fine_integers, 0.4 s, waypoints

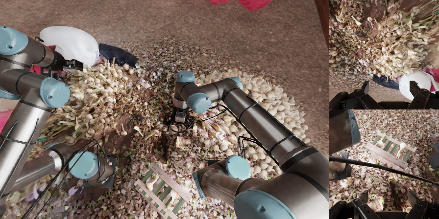R 177 -78 344, -41 6 -91, 13 99 1, 87. L 377 412 579, 50 1 -87, -1 100 0, 87. Camera -142 -22 1130, 50 1 -87, 2 -100 0
17695,-7775,34374,-1687,-27152,-532,8699,37716,41192,57902,-188,26206,61,8748

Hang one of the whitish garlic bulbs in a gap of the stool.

16182,-5639,32715,-1863,-26509,-518,8760,37716,41192,57903,-188,26206,61,8748
